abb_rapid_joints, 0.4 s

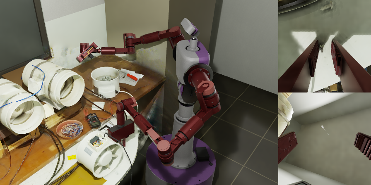R joints -23 69 52 -35 -14 -98 -47, 649 -187 396, -20 82 53, -75 -48 46, 92. L joints 22 56 -15 -100 -72 96 -4, 469 295 -19, -1 1 -100, -86 -51 0, 18. Camera 503 1560 1235, -9 -82 -56, -99 11 0
T_ROB_R: MoveAbsJ [-23.1,69.1,52.2,-35.0,-14.4,-97.9,-47.5], vmax, fine, tool0;
T_ROB_R: g_MoveTo 92.0;
T_ROB_L: MoveAbsJ [22.4,56.3,-15.4,-99.9,-72.5,95.8,-4.0], vmax, fine, tool0;
T_ROB_L: g_MoveTo 18.5;

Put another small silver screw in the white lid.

T_ROB_L: g_MoveTo 9.6;
